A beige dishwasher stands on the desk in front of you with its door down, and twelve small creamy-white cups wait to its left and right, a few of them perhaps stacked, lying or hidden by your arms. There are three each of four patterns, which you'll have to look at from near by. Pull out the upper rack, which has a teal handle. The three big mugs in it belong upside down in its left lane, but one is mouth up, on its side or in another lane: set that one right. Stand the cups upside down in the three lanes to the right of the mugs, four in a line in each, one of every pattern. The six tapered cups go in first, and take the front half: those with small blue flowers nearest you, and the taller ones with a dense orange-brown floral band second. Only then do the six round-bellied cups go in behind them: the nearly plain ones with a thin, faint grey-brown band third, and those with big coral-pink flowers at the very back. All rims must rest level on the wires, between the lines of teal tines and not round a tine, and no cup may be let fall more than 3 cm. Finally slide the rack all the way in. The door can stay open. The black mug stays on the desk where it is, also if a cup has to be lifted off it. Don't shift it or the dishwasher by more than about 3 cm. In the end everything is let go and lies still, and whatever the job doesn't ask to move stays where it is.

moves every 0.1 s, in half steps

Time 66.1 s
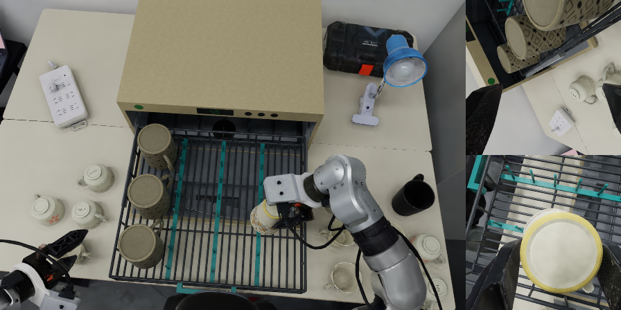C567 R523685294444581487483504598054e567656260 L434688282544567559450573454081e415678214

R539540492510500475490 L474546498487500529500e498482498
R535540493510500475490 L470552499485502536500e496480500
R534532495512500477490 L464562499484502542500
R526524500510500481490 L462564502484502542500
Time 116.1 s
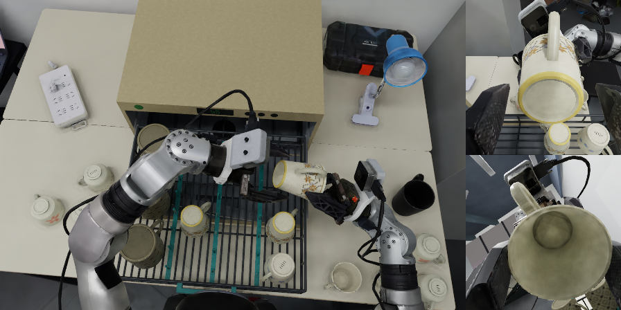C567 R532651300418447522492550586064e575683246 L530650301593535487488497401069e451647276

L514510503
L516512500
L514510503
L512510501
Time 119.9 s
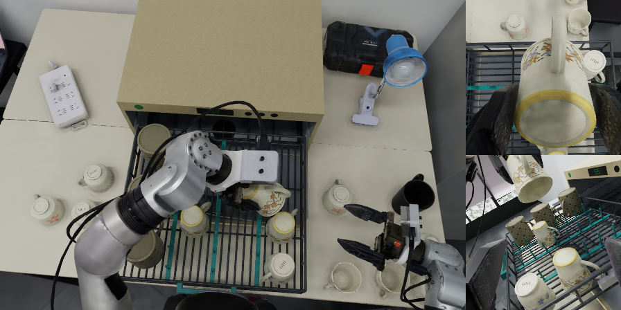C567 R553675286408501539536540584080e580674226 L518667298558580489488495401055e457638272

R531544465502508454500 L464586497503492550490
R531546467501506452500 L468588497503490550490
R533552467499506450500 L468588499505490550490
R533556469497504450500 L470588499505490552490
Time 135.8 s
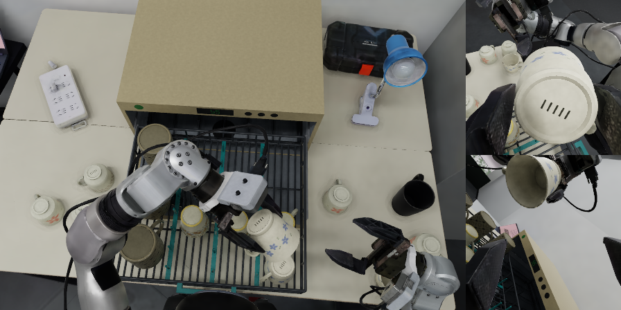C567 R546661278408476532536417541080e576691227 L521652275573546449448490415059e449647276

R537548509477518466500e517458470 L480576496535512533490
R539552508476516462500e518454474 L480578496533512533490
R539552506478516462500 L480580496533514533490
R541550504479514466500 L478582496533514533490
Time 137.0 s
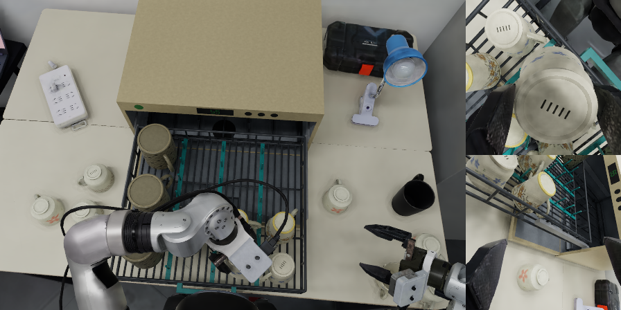C567 R565686278423547544497429570080e580673222 L507692272524593471425498434059e448648276

R544554494478504458500e501456512 L478558506516512519490
R545558492476504458500e499454512 L480546506511508515490
R545556492478504458500 L491526507507504507490
R547556491480504460500 L495514507
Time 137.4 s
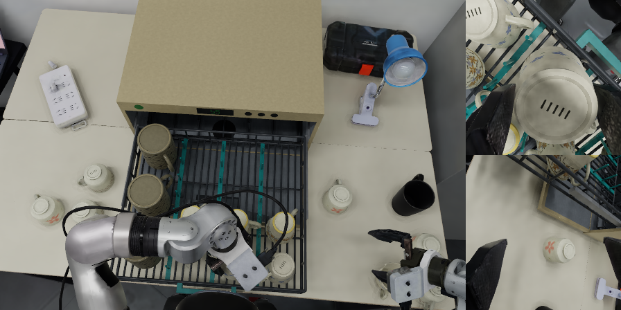C567 R573695276438569537482442579080e580667224 L504699272515596475421496439059e449647276

R547554489478500458500 L499506506
R549554487478500458500e498474520 L499504506
R551556483476498456500e496474518 L499504506
R552556479474498456500 L499504506
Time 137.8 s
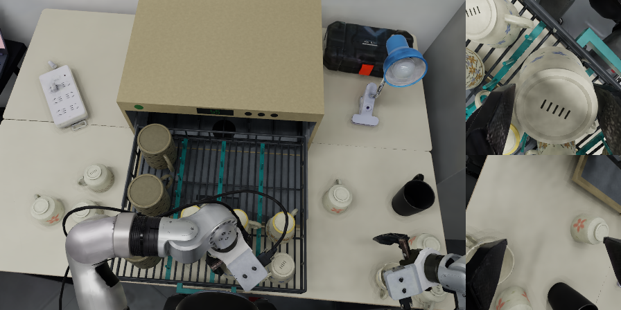C567 R580703275457586526468458585080e580664227 L504699272515596475421497439059e449647276

R550554479476498458500 L499504506e501488494
R552554477474498456500 L498502504e501488494
R550550477476496460500
R542540482481494466500
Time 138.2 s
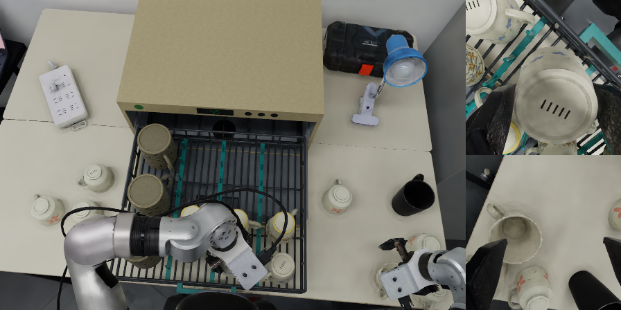C567 R587711272477596514458477588080e580665229 L504700273515596476421497439059e449646275

R536534480483496469500e499490506
R525520486488498479500e496482504
R521514488490498483500
R519514490493500487500
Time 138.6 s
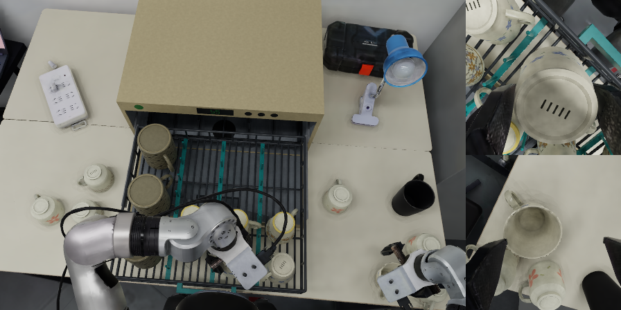C567 R591715270487599506454489588080e580664230 L504700273515596476421497438059e449646275

R521512490493498485500
R520510494494498484500
R518508494495498486500
R518508494497498486500
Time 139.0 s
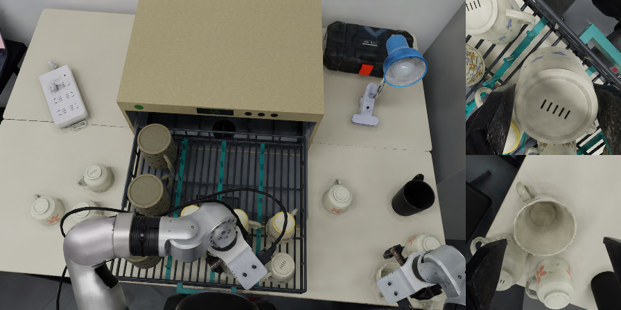C567 R593717269495600502452495587080e580664230 L504700273515596476421497438059e449646275

R518508494497498488500
R516504496497500490500 Le502490496
R512498501499500494500 Le504490496
R508498499
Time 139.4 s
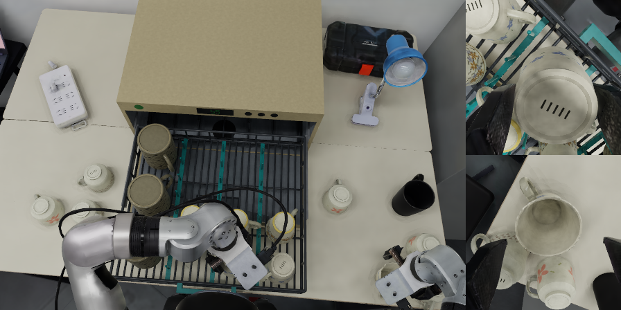C567 R594718269498600502450498587080e580664230 L504699273515596476421497438059e449645275

R508498499
R508496499
R508496499
R506496499
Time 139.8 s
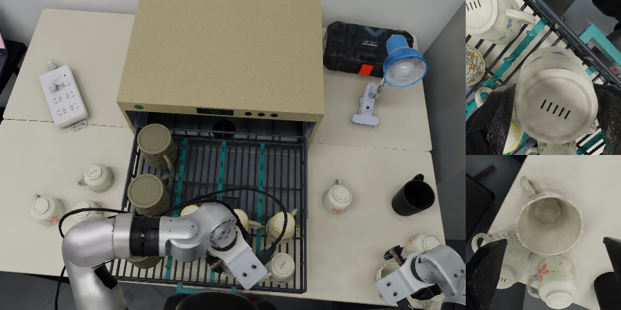C567 R594718269498600501451498587080e580665230 L504700273515596476421497438059e449645275

R504496500
R502496500
hold
hold
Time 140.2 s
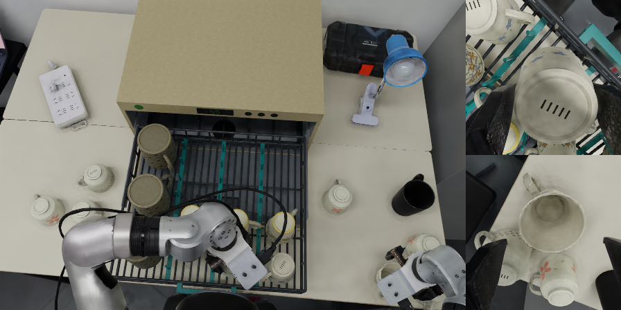C567 R595717268499600501451499587080e580665230 L504700273515596476421497438059e449645275

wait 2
R500516500 L504518498
R500532500 L505534493
R500544500 L503550492
R500544498 L499550494
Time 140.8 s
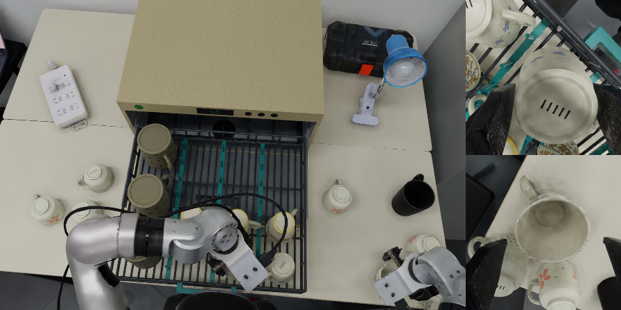C567 R595722268499600501451498587080e580667230 L505705272516596475422497438059e450647276

R500538498 L500544496
R502528498 L500530498
R500524498 L498524500
R500520498 L498522500
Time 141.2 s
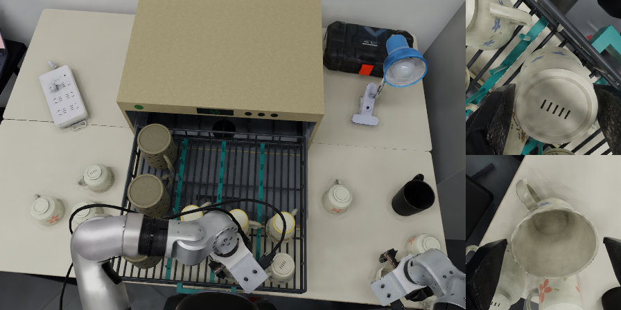C567 R594726268499600501450498587080e580670230 L505710271516596475422497438059e450649277

R500520498 L498524500
R500520498 L498522498
R500516498 L498516498
R500516498 L500516498
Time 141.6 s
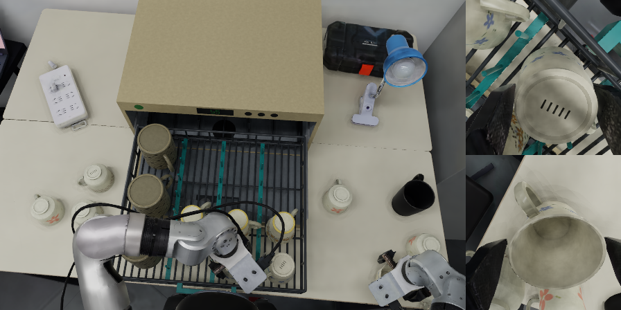C567 R595729268499600501450499587080e580671230 L505713272516596475422497437059e451651278

R500516500 L500518498
R500514500 L500516498
R500510500 L498510498
R500506500500500502469 L498508498500500502514
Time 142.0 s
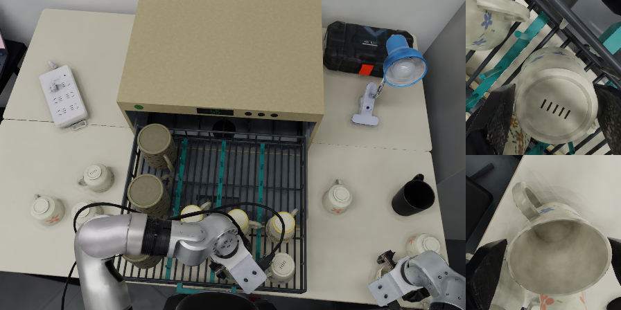C567 R595730268499600501451499587074e580672231 L505714272516596476422497438060e451651278

R498506500500500502469 L498508498500500502509
R498504498500500502481 L498508498500500502506
R498504498500500502484 L498506496
R498504498500500502484 L498504498
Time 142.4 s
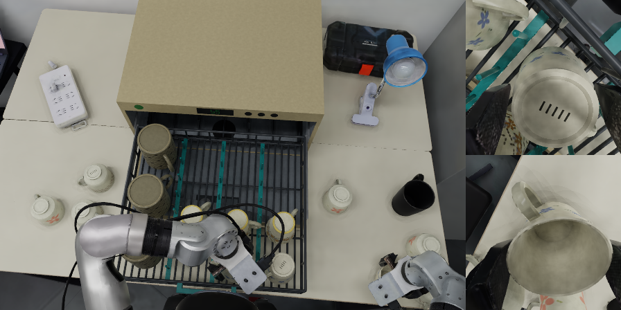C567 R595731268499600502451498587066e580672231 L505715271516596476422497437068e451652278

R498504498498500500484
R498504498
R498504498
R498504498
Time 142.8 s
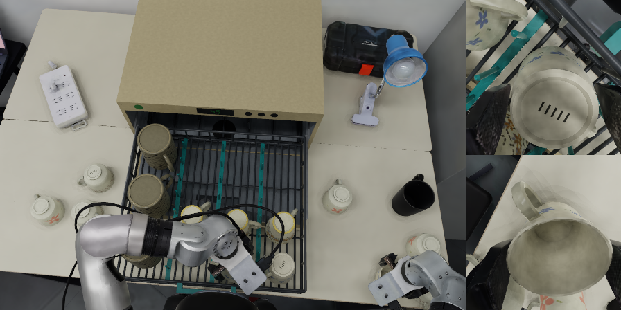C567 R595731268499600501451498587066e580672231 L505715271515596476422497438068e451652278

hold
hold
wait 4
R498490498 L500488500
R498480498 L500478500
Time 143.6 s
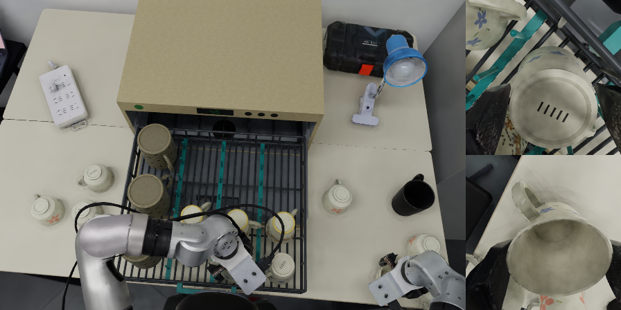C567 R595730268499600501451499587066e580672231 L505715271515596476422496438068e451651278

R496462502502500504490 L500454500
R495444511509498505490 L502436502
R484436526519496512490 L510420499493496493500
R475436537528494519490 L516412498487490487500
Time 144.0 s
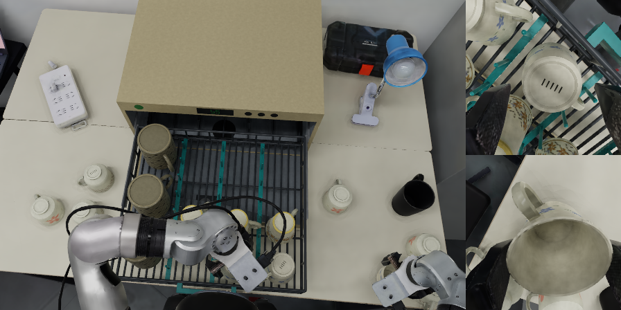C567 R593724269494600505450493587066e580668230 L505705272516596476422497437068e450647276

R464434546537490525490 L526406500478486478500
R462428548541490526490 L532404501473482470500
R460422546541490526490 L539406504471482467500
R456418548543490528490 L539406504471482467500
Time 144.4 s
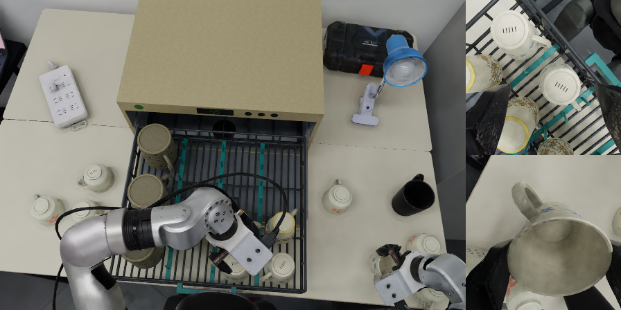C567 R587716274478595523449469580066e580664228 L510689273532588465429497429068e448645275

R454414547545490528490 L539408506469482467500
R454412545545490528490 L539410508467484467500
R452406545547488528490 L539412510467484469500
R450402545549488527490 L537416513465486469500
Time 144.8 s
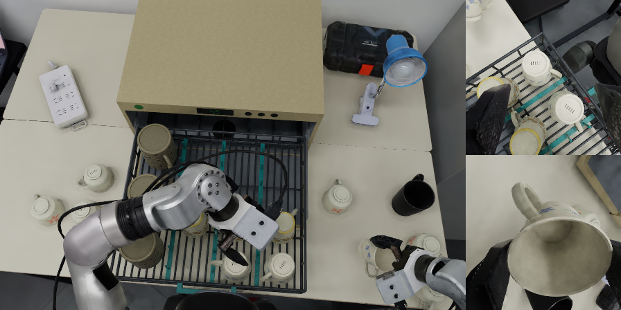C567 R580706279462583540452445569066e579662226 L517675274550574454436495423068e450645275

R451400539549488525490 L535418513465486469500
R447396537551488525490 L535418513465486467500
R447392531551486525490 L535420511465484469500
R448396523549486525490 L535420509463486469500
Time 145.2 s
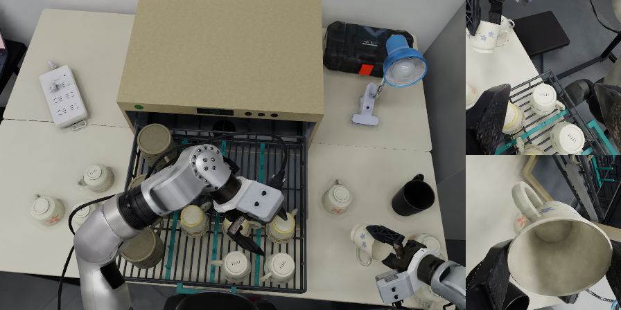C567 R573694284449565556459424550066e580664223 L524662277565554446442489419068e453646276

R449396515548486524490 L535420509463486469500
R448400507546486524490 L533420509463486467500
R450398501546486524490 L533420507465484469500
R452396499546486524490 L532422503465486469500
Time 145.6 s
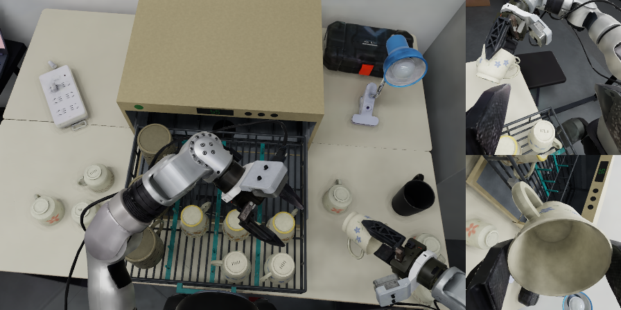C567 R565681285437542565467410527066e580668219 L531650279577532445448481417068e457647277

R451396491547486526490 L530428499467486471500
R452396484545484526490 L526430498471488473500
R452400478545484526490 L518446496478492480500
R453400474545484526490e498536498 L512456495483496486500
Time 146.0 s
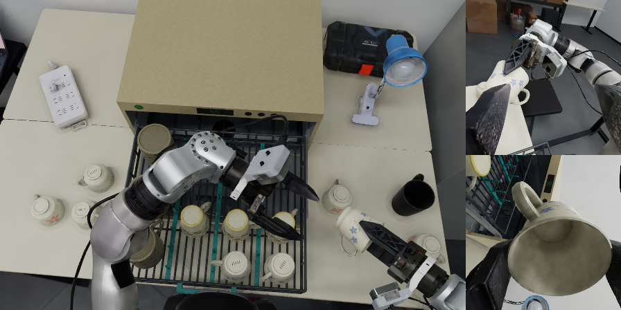C567 R558667284428517568480402503066e579673217 L535640280584513447451475416068e458647278

R455404470545486526490e496540498 L505472493491498491500
R455408468541486526490 L501482494495500492500e502508504
R470440477526490516490 L499488494e502510504
R472444479526490516490 L500490496
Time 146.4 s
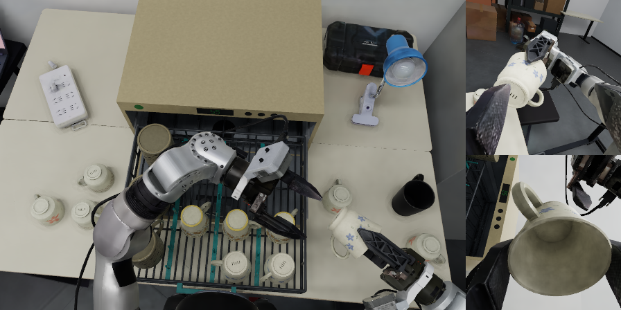C567 R552656281423494564493402482066e579679217 L536638280585509448451474417068e459649278

R474448478526492518490 L500490496
R472448477526492518490 L500492496
R479466486515494511490 L498492496
R481470488513496509490 L498494496
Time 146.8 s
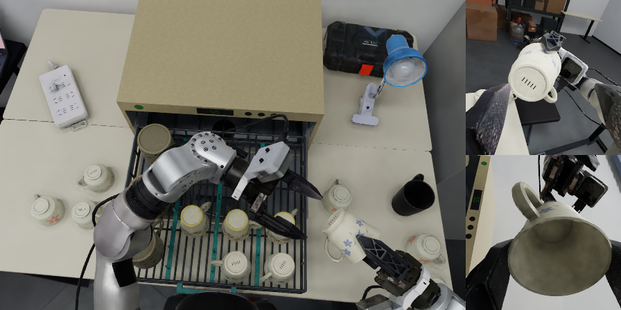C567 R548649278422480560502404471066e578682217 L536637280585509448451474417068e459649278

R483472490513496509490 L500494496
R483472490513496509490 L500496498
R485474489513496507490
R487478491511496509490
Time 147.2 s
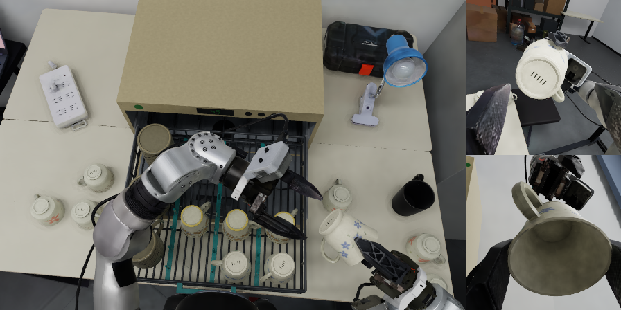C567 R545646277423472557508407465066e578684217 L536637279585508448451475417068e459649278

R489484493507498505490
R489484493507498505490
R489484493507498505490
R489482493509498507490
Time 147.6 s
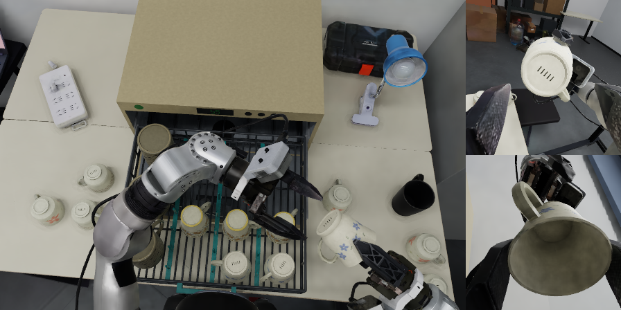C567 R544644277423467555511408462066e577685218 L536637279585508447451475417068e459649278

R491486495506498503490
R496492496
R496494498
R496494498
R498494498
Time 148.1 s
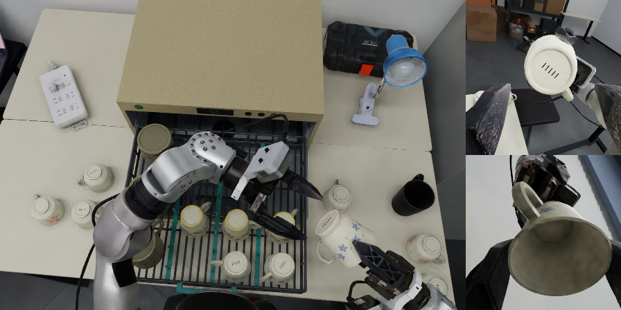C567 R543643277424465555512409460066e577686218 L536637279585508447451474417068e459649278

R498496498
R498496496
hold
hold
hold
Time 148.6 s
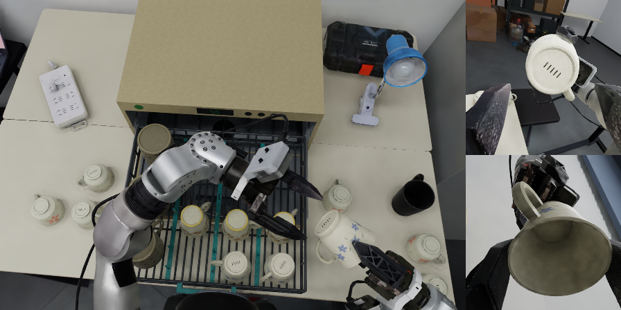C567 R543643276423465554512409460066e577685218 L536637279585508447451474417068e459649278

hold
hold
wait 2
L511502491
L525502484
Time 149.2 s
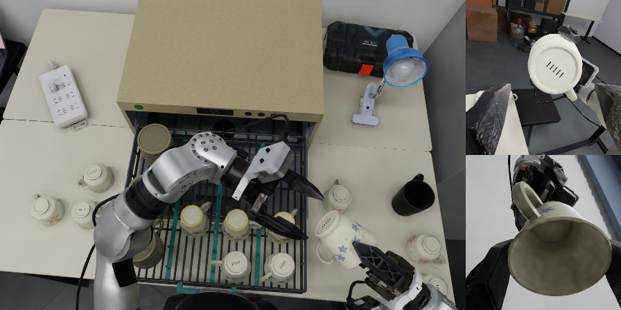C567 R543643276423465554513409459066e577685218 L537637279585509448451475417068e459649278

L532502477
L532504479
L526502481
L519500486
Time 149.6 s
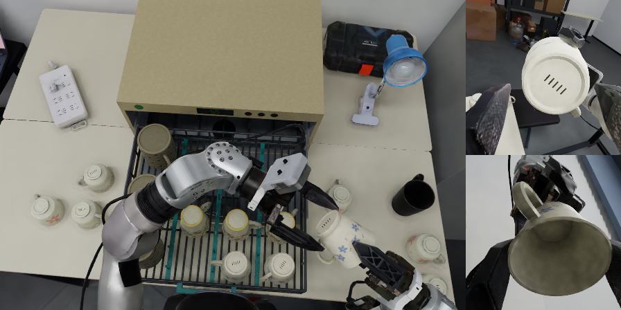C567 R543643276423465554513409460066e577685218 L542638275585509447451474417068e462649278

L515498489
L513498491
L515498491
L513498491e516508502
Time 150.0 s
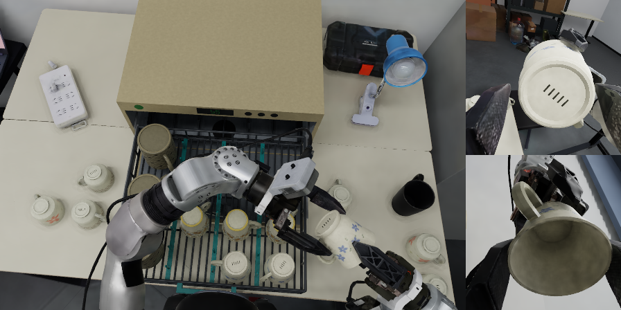C567 R543643276423465554513409460066e577685218 L545638274584509447451474417068e464649278

L511498491e516510502
L510500495
L506502501
L504502502
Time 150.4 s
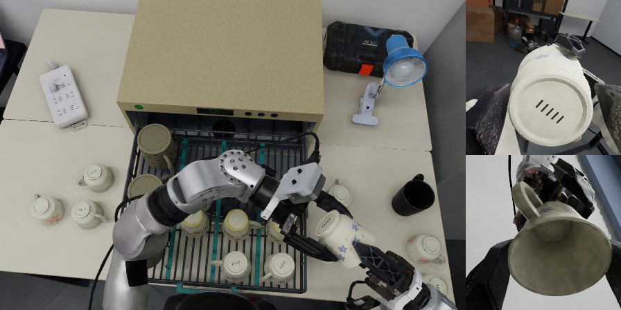C567 R543643276423465554513409460066e577685218 L546638272584508447450475417068e466650279

L502502504500500502472
L500502504500500502472
L500502502500500502482
L500504500500500500482
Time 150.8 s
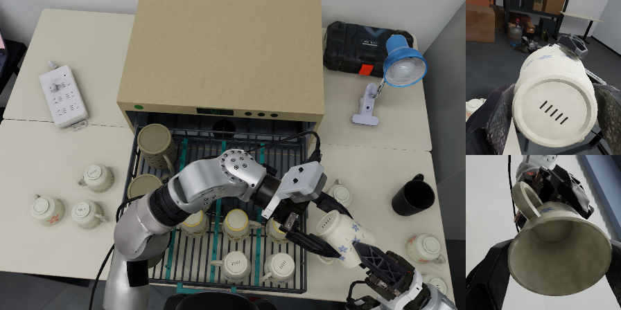C567 R543642276423465554513409459066e577685218 L547637272584509447450474417059e466650279

L500504500500500500482
L500502502
hold
hold
hold
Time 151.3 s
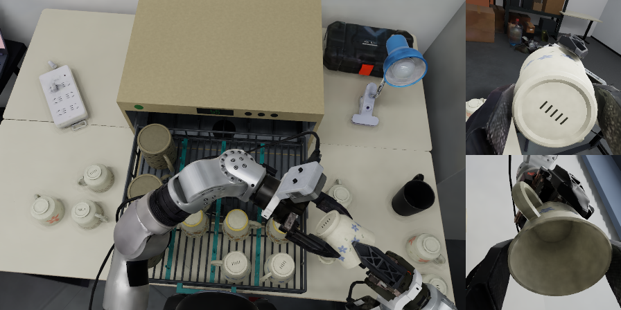C567 R543643276423465554512409460066e577685218 L546638272584509447450474417059e466650279

R500500502500500500514
R500500502500500500511
R500502502500500500508
R500504502
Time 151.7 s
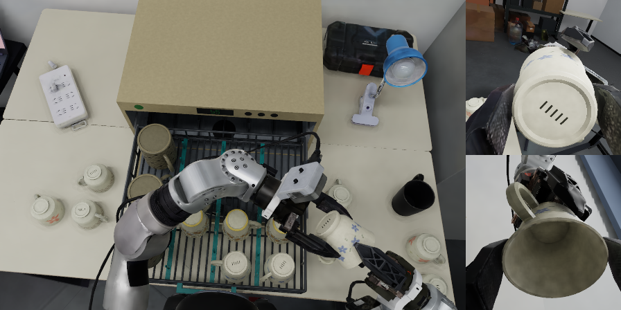C567 R543642276423465554513410459076e577685218 L547638272584509447450474417059e466650279

hold
hold
R508506495
R517510488
R538516474 L490494505
